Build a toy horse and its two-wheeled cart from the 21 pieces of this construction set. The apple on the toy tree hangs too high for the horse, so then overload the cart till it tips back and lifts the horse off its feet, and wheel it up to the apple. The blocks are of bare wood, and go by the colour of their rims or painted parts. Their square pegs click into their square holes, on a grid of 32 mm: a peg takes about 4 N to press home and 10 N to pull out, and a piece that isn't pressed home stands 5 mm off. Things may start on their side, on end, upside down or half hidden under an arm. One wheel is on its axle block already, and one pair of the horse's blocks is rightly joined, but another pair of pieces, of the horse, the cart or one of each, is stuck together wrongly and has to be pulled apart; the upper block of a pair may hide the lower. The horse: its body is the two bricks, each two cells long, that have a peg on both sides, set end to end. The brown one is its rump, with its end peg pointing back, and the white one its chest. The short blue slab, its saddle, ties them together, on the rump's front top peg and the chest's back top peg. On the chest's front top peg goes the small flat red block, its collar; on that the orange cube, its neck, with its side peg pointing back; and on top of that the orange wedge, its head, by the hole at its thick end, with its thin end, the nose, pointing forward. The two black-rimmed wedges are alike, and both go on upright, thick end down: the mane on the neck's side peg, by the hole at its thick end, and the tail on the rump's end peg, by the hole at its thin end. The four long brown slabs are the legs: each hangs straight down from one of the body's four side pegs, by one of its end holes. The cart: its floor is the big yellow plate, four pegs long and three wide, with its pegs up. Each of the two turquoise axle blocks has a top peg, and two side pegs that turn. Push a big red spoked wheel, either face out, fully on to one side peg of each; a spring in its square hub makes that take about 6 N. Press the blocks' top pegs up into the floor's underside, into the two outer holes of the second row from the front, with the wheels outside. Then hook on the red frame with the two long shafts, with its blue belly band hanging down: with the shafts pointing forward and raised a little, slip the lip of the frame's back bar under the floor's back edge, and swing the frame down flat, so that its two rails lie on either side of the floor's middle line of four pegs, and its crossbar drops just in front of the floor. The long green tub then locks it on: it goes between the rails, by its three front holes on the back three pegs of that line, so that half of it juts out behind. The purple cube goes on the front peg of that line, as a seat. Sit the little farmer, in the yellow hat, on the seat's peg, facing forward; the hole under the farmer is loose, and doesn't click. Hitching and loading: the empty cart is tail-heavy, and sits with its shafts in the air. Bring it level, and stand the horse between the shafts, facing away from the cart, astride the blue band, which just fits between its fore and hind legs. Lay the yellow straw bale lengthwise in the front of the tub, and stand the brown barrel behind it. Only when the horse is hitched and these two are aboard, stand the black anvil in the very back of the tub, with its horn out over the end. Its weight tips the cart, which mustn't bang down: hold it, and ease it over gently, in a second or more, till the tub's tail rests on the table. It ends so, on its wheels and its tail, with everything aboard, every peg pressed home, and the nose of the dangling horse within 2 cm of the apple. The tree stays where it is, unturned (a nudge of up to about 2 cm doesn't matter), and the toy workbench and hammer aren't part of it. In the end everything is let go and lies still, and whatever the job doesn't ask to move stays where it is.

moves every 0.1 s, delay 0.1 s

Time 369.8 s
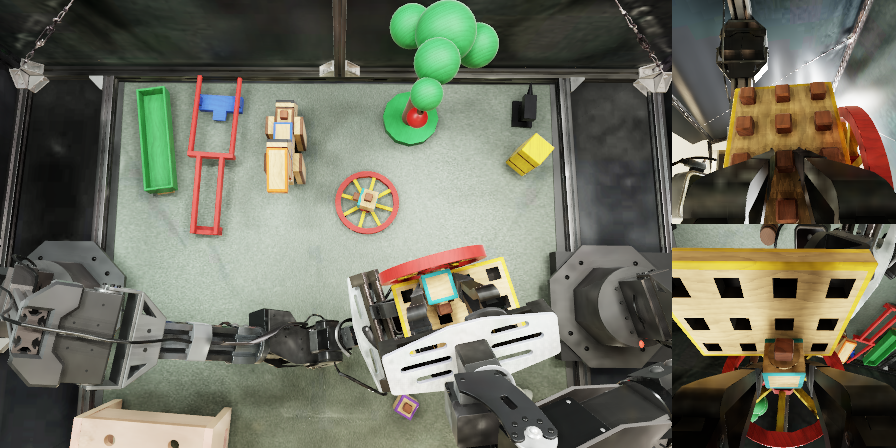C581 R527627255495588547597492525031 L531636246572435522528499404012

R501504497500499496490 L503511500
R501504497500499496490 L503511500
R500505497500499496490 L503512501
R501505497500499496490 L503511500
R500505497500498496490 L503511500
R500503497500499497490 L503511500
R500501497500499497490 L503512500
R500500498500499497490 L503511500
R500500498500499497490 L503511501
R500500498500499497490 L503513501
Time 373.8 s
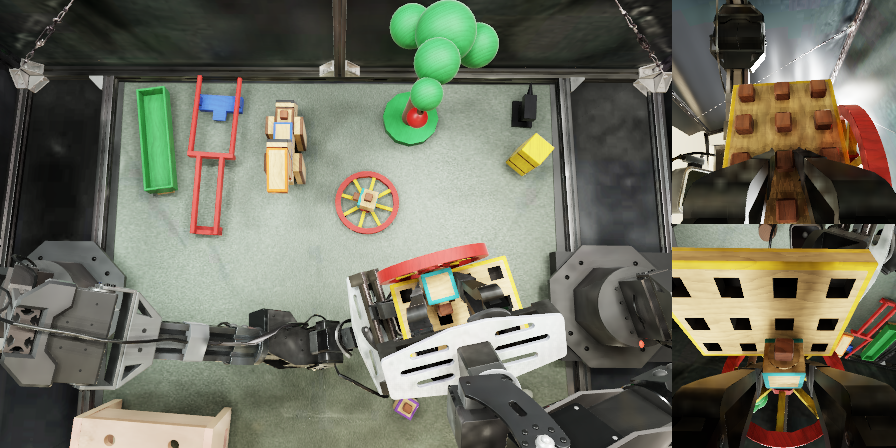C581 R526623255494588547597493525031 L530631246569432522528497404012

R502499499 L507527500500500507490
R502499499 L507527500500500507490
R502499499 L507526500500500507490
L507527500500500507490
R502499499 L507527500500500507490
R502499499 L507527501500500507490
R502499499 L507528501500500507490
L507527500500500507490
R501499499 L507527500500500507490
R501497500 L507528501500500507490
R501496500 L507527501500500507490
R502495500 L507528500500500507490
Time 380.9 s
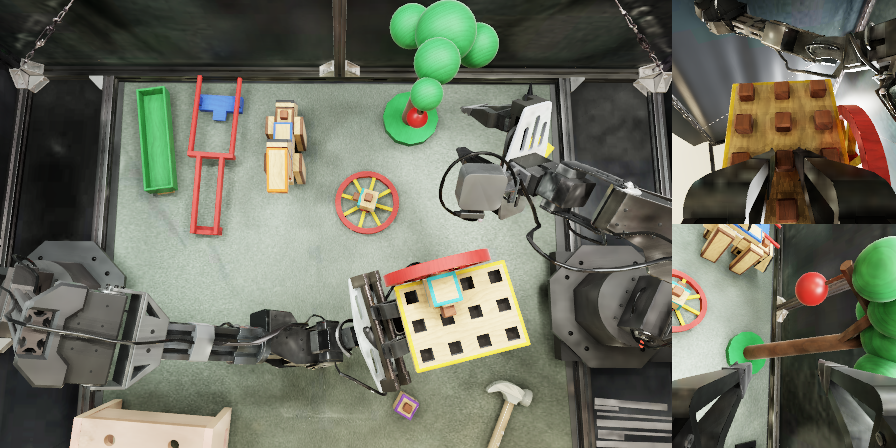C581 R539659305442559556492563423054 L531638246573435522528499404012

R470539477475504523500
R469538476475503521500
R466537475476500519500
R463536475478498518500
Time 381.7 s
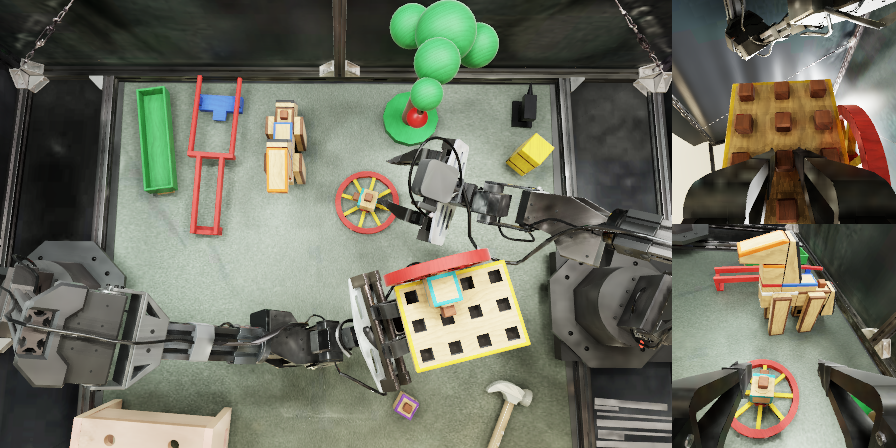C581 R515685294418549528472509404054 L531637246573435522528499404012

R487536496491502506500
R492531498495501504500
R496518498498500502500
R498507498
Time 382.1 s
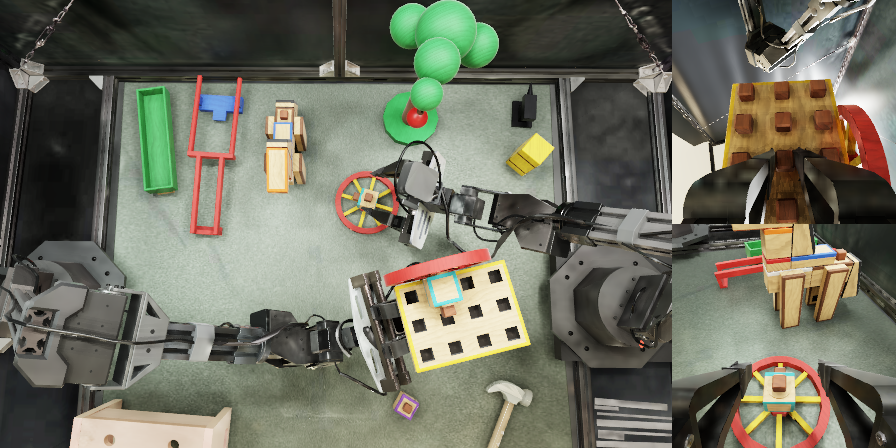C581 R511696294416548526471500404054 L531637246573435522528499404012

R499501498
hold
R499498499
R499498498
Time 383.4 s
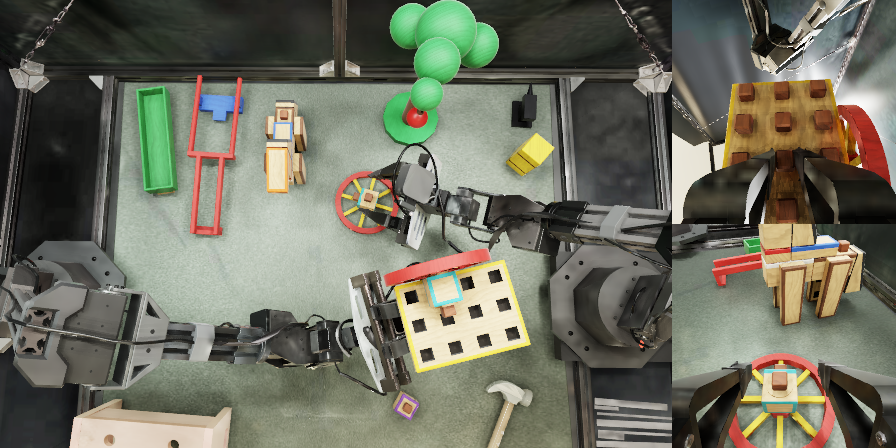C581 R511700294415546526470500405054 L531638246573435522528499404012

R502516497
R502512498
R502511498
R502511498
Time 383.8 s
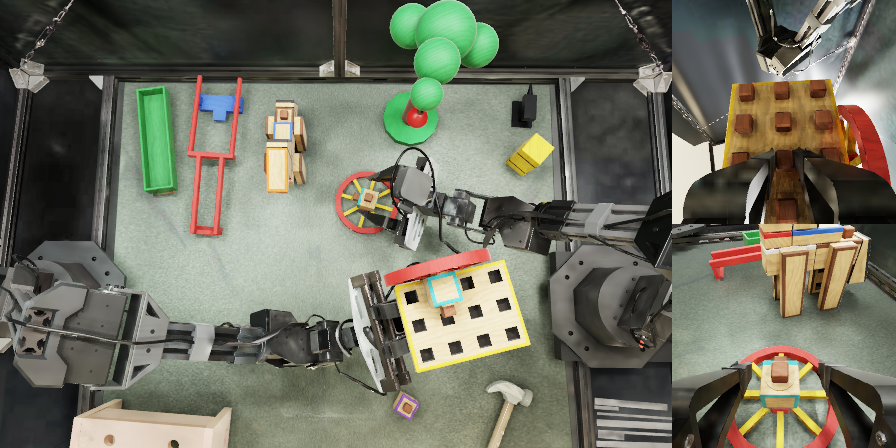C581 R510703294415546526470500405054 L531638246573435522528499404012

R503512497
R502509498
R502509499
R502508499
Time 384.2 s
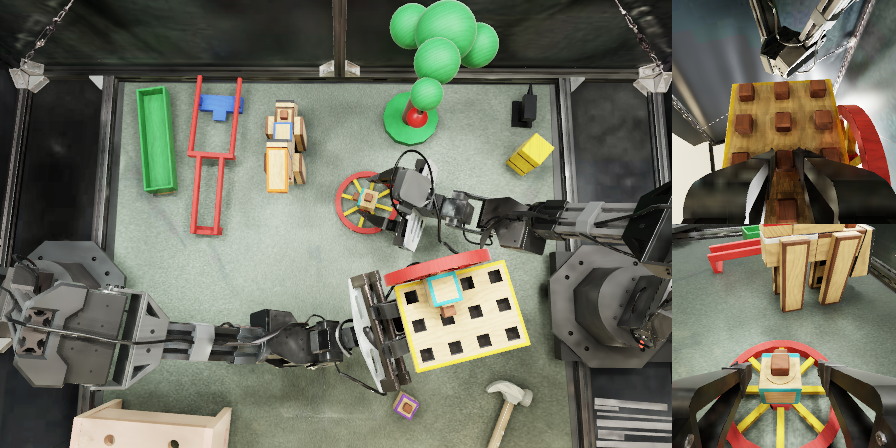C581 R511706294415547526470500404054 L531638246573435522528499404012

R502505498
R502504499
R501503498
R502503499
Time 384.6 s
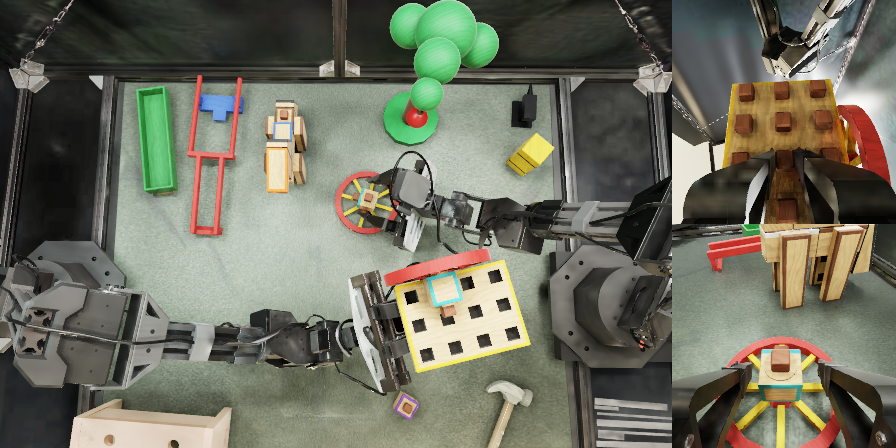C581 R511707294416547526470500404054 L531638246573435522528499404012

R501502498
R502503498
R502502499
R501502498
R502502499
R502502499
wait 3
R500500500500500501460
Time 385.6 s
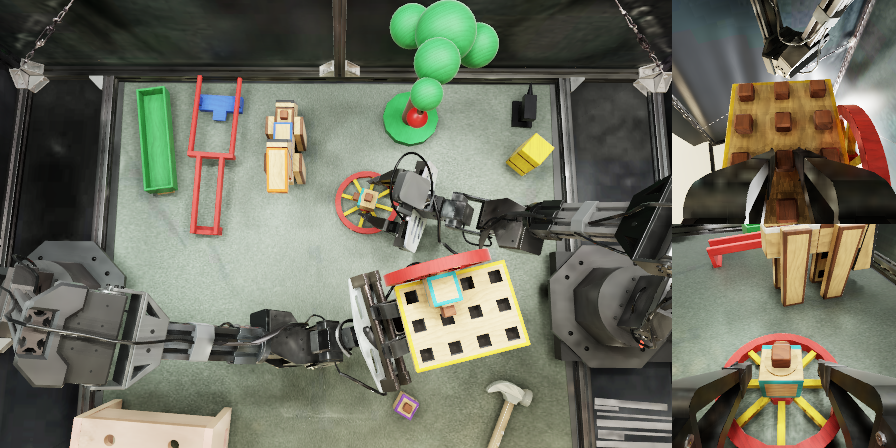C581 R511708293416547526470500404054 L531638246573435522528499404012

R500500500500500501460
R500500500500500500460
R500499500500500500470
R500500500500500500470
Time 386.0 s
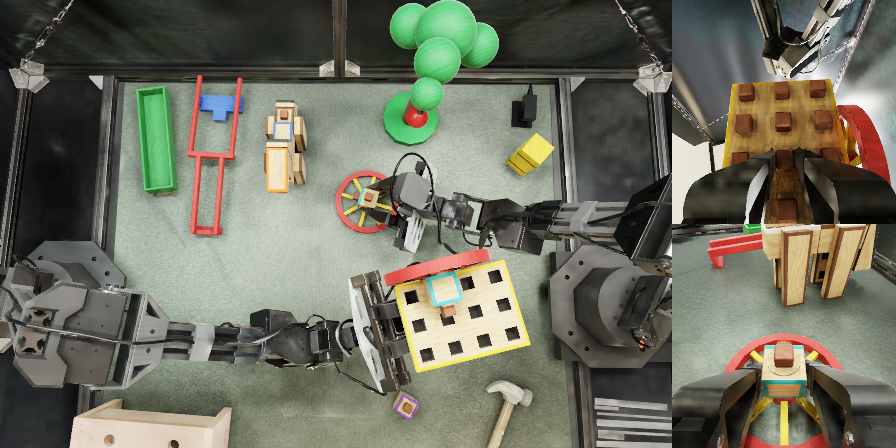C581 R511707293415547526471499404031 L531638246573435522528499404012

R500499501500500500470
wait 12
R500491500
R499482500
R505474494498502498490
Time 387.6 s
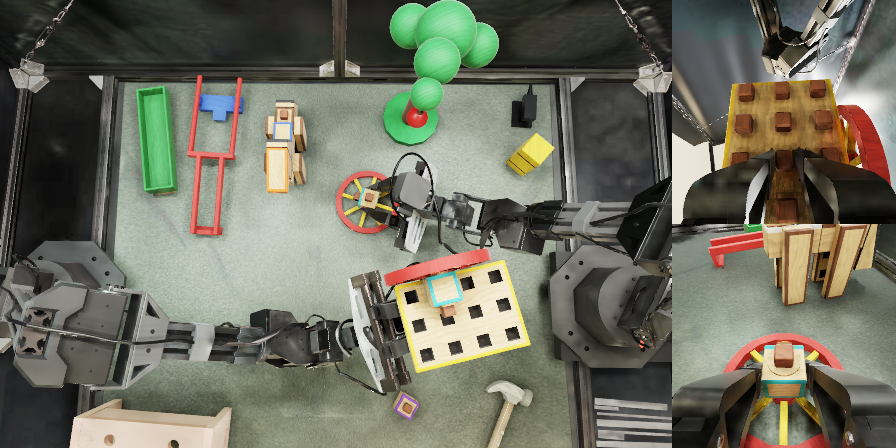C581 R511706293416548525471499404031 L531638246573435522528499404012

R510472487497503495490
R524474479490507491490
R535477473485512488490
R544484481478520488490
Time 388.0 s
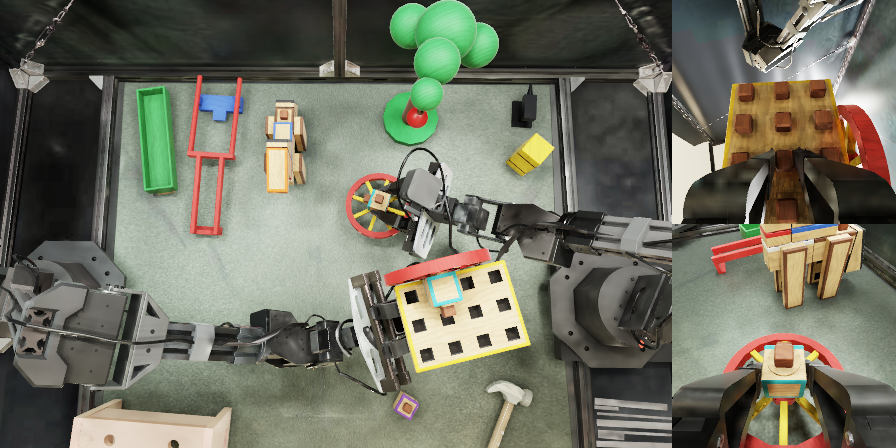C581 R519696288423558528461493408031 L531638246573435522528499404012

R547492487473526489490
R544498494471529491490
R541501496471530492490
R536501498470531495490
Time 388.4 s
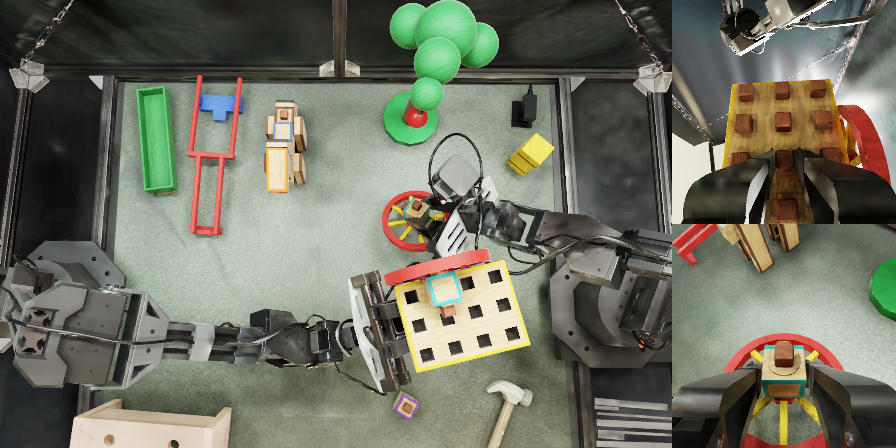C581 R532694285438573528436473429031 L531638246573435522528499404012

R532500498470532496490
R528496496468531496490
R524491495468529496490
R520476499473521496490
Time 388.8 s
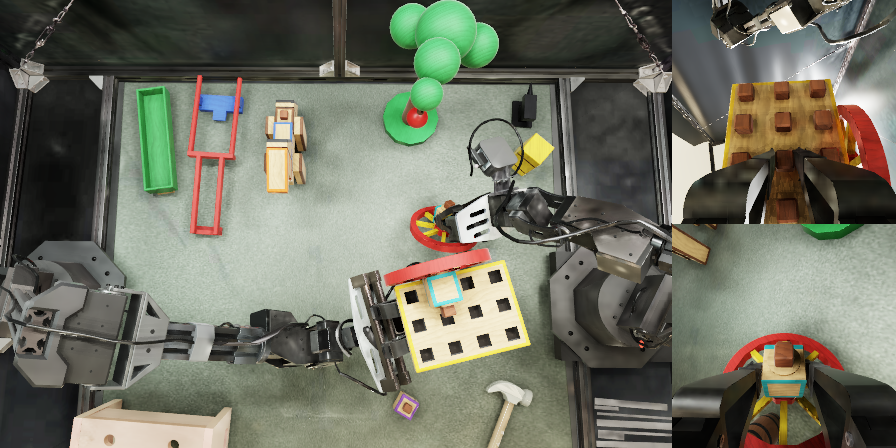C581 R545693283454587516412457479031 L531638246573435522528499404012

R519464503477512495490
R524452510487498492490
R530445517496487489490
R536440518501481487490
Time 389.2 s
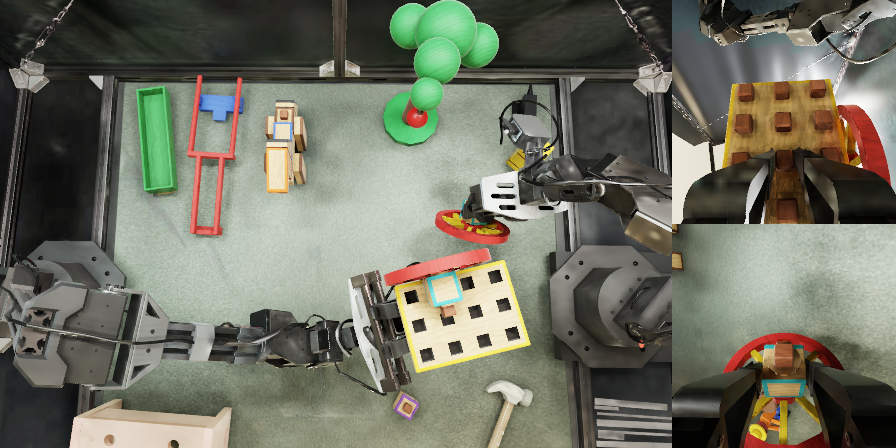C581 R555679285464593500407464490031 L531638246573435522528499404012

R540437516503481486490
R537434502499488487490
R533433489495495488490
R520436470489504491490
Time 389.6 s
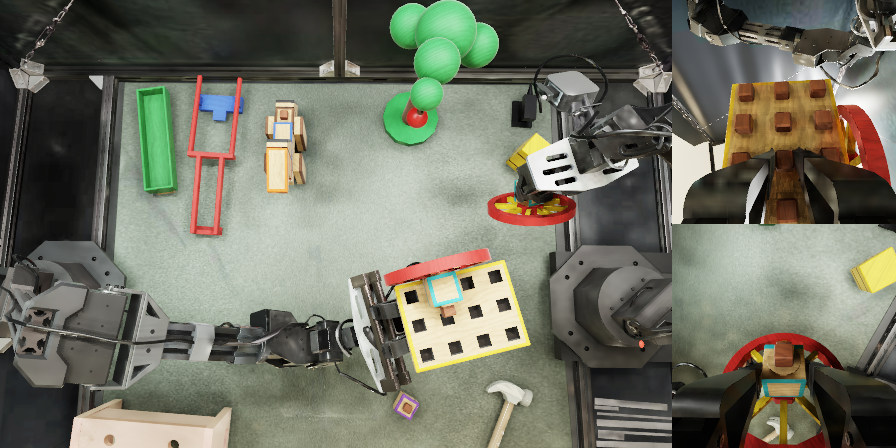C581 R569658285480598494405479475031 L531638246573435522528499404012

R509439457485510493490
R498445447483510495490
R492450442483509497490
R490456446485506498490
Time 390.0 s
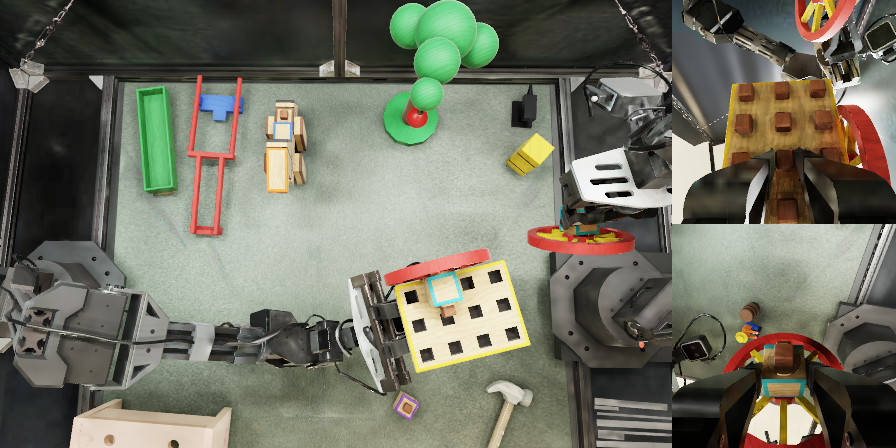C581 R571639269485596478401484495031 L531638246573435522528499404012

R491460451487502498490
R491462456489499499490
R492464458490497500490
R487466461490493501490
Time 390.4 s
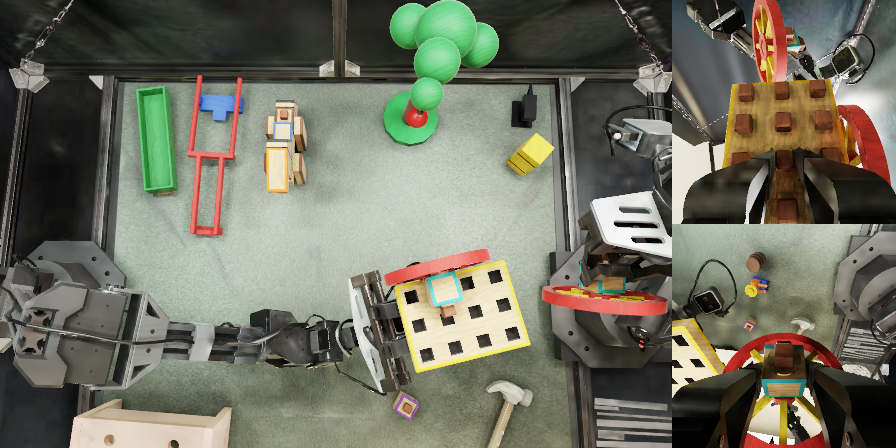C581 R569626252486593465401485501031 L531638246573435522528499404012

R482468462490490502490
R470474466490487498490
R462480469490486494490
R456495475492485486490
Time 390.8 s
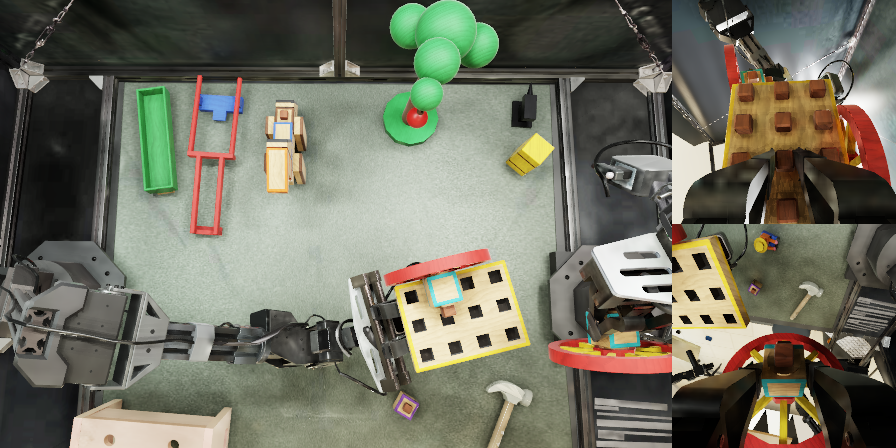C581 R561616240492588454401486492031 L531638246573435522528499404012

R455506479495484481490
R463516488499488485490
R472520493501492492490
R484513498501497498490
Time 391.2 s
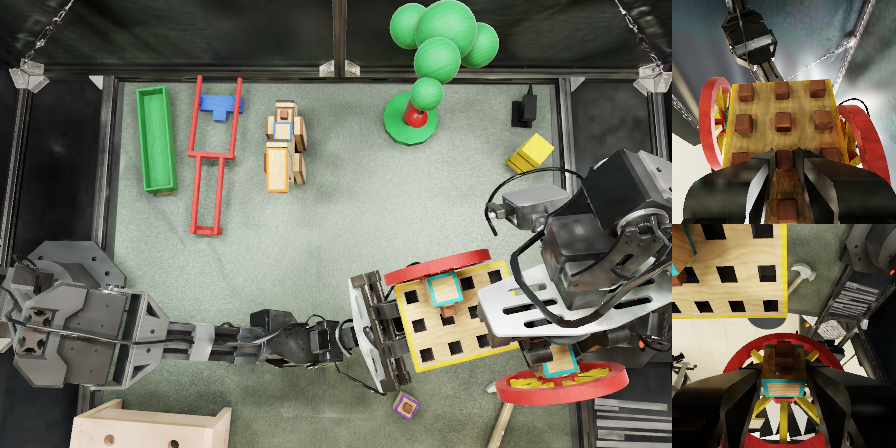C581 R549621236514586452402504479031 L531638246573435522528499404012

R491505499
R495501499
R496501499
R496500499
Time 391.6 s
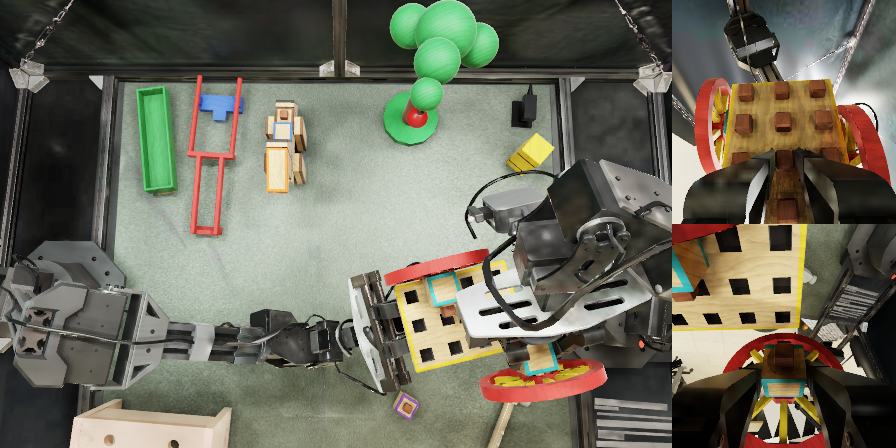C581 R547622236515587452402505479031 L531638246573435522528499404012

R496500498
R498500498
R499499498
hold
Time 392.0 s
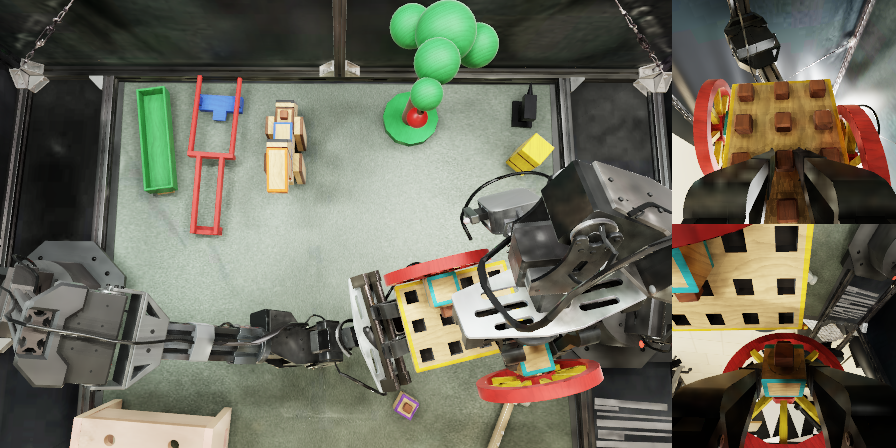C581 R546622236515587452403504478031 L531637246573435522528499404012

hold
hold
hold
R490502500
R480502500
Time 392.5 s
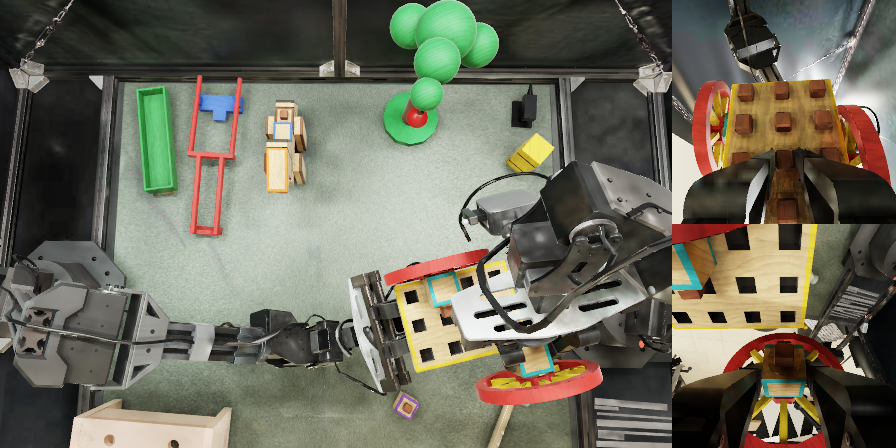C581 R545622235515586452403504477031 L531637246573435522528499404012

R474503500
R475502499
R481501500
R485501499
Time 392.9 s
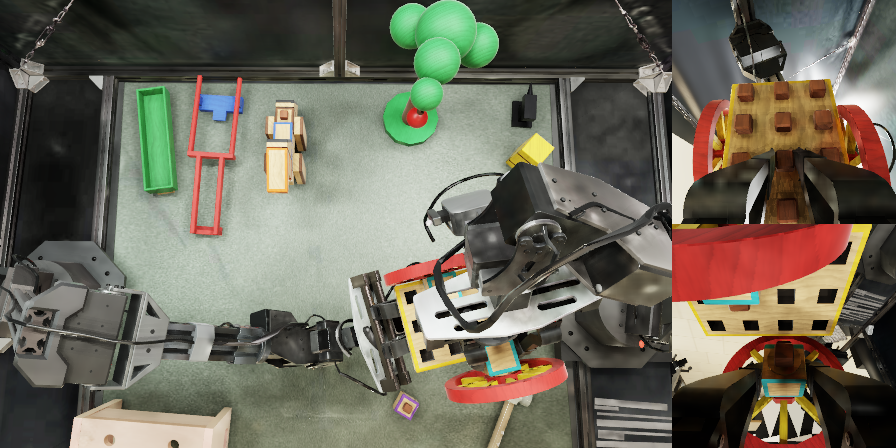C581 R537623236515586452403504477031 L531637246573435522528499404012

R487500500
R489500499
R491500500
R492500500
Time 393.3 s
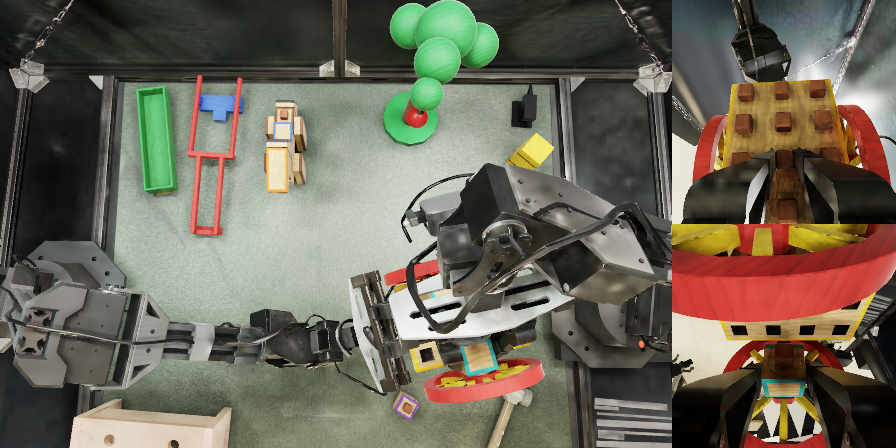C581 R533624236515586452403504477031 L531637246573435522528499404012

R493499500
R497501500
R500503500
R501502499
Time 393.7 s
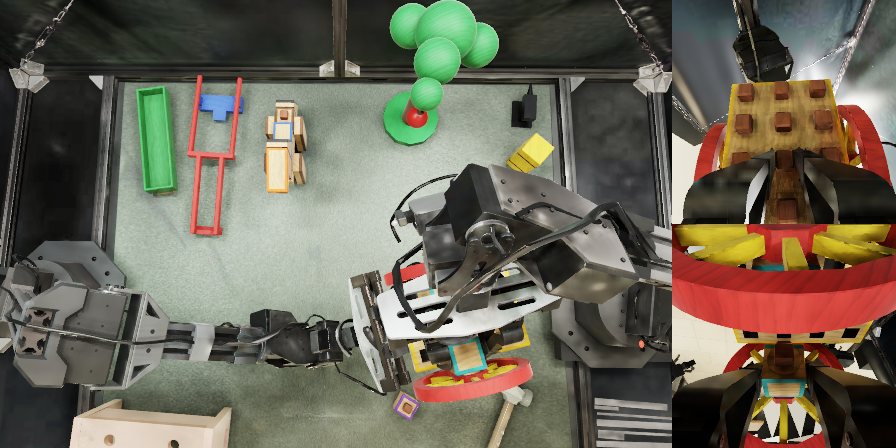C581 R531624236515586452403504477031 L531637246573435522528499404012

R502503500
R502502500
R503500500
R502501500
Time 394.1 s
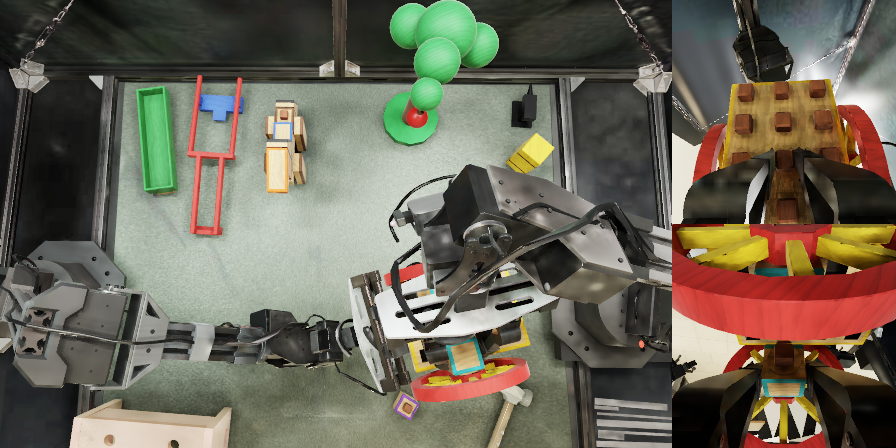C581 R530625236515586452403504477031 L531637246573435522528499404012

R502501500
R502500500
R502499500
R502498500
R502498500
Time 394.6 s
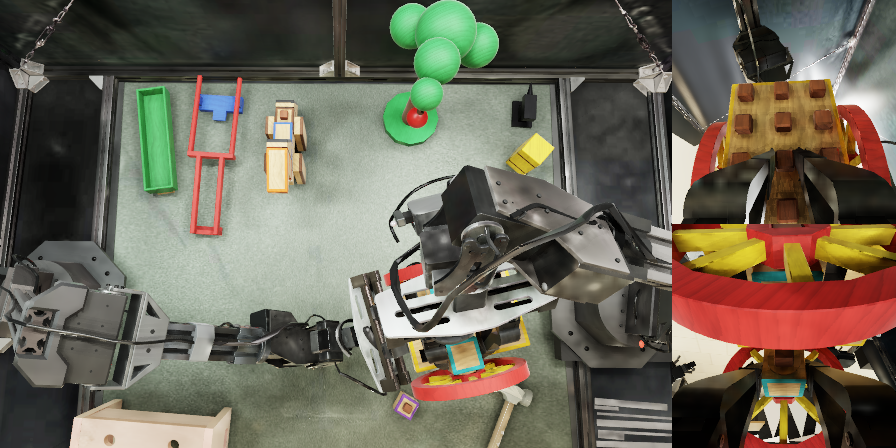C581 R531625236515586452403504477031 L531637246573435522528499404012

R501498499
hold
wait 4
R500499501500499499490
R499497502
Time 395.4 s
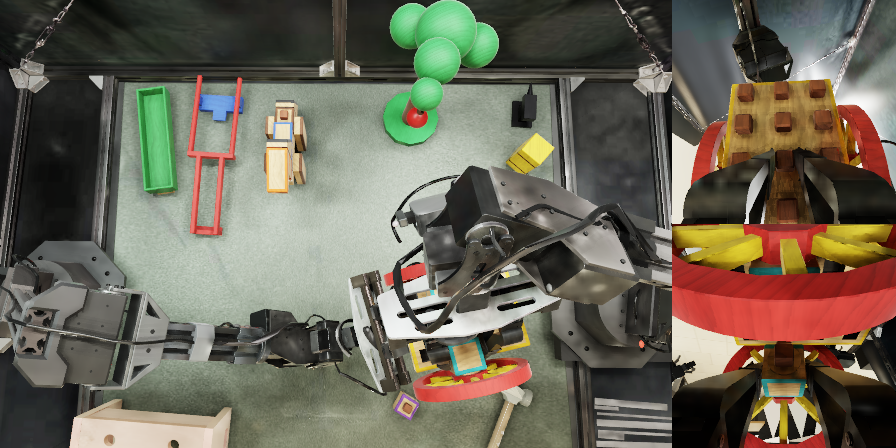C581 R531625235515586452403504477031 L531637246573435522528499404012

R499499502
R497504503
R497506502
R497507502
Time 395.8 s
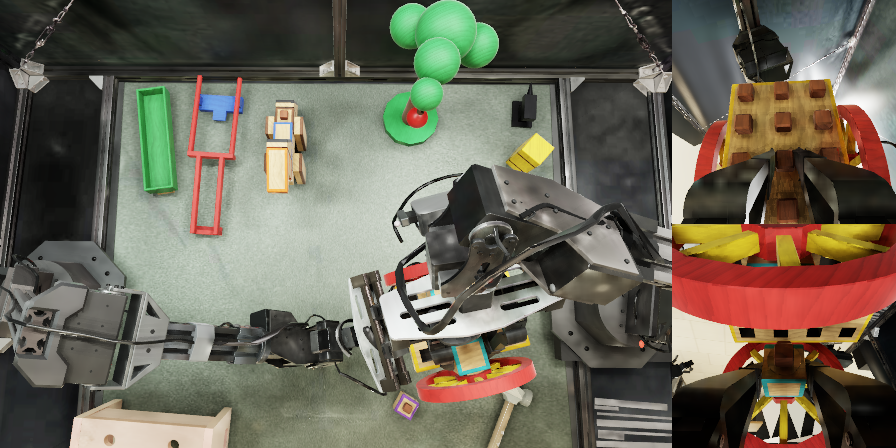C581 R531624236515587452403504476031 L531637246573435522528499404012

R498507502
R498505502
R499504502
R499504502
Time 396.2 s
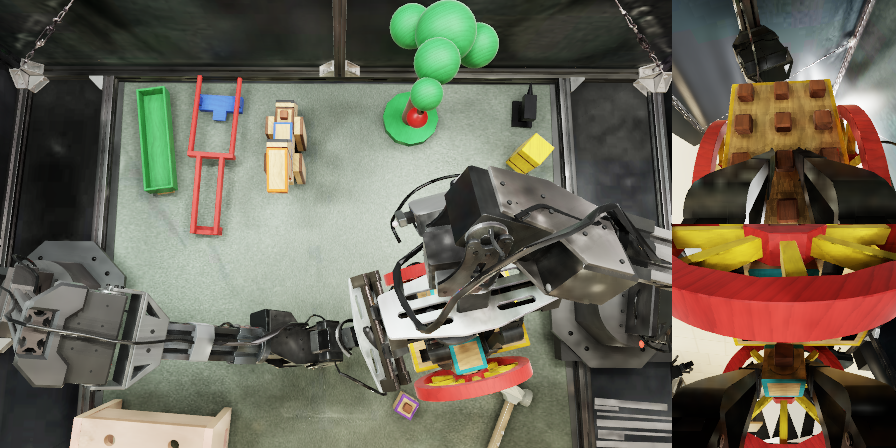C581 R531625236515587452403504476031 L531637246573435522528499404012

R498503502
R499503502
R499502501
R499502501
R499501501
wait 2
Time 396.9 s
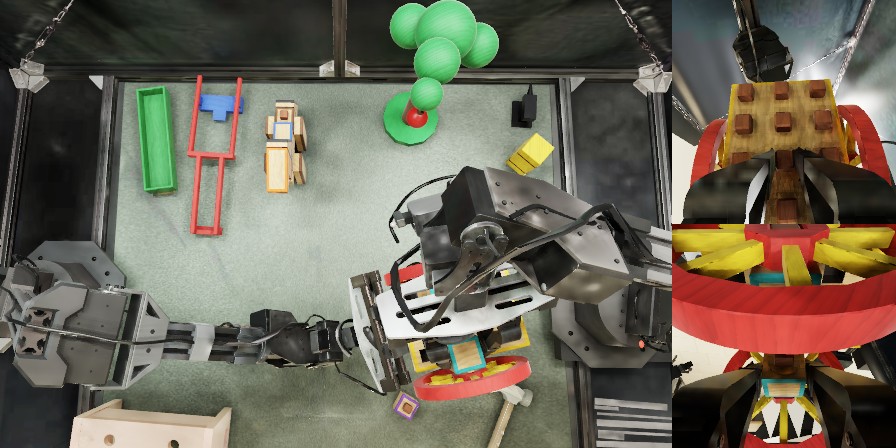C581 R531626236516586452403505476031 L531637246573435522528499404012

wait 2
R499497501
R499494501
R499493501
R500496500
R500500500
R500502500
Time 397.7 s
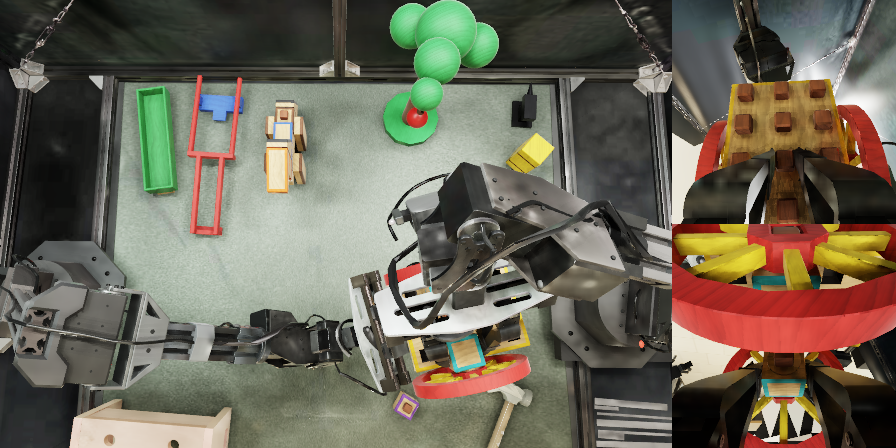C581 R531625236517586452403505476031 L531637246573435522528499404012

R500503500
hold
hold
R502498499
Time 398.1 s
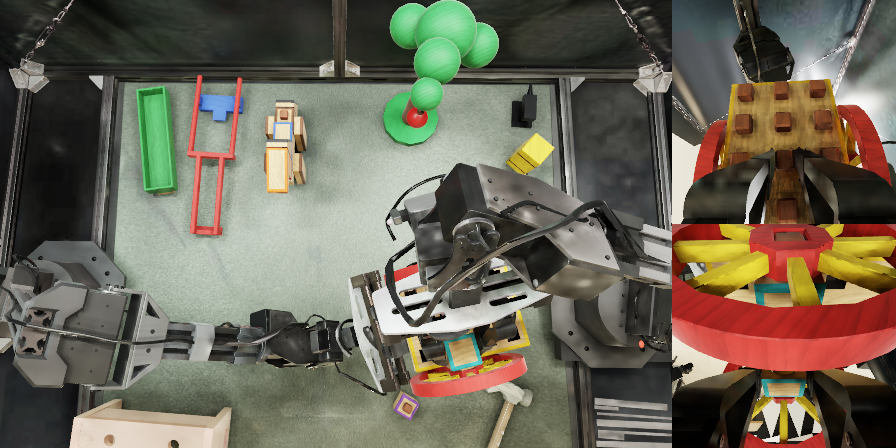C581 R530626236517586452403505476031 L531637246573435522528499404012

R502498500
R502498499
R501498500
R501498499
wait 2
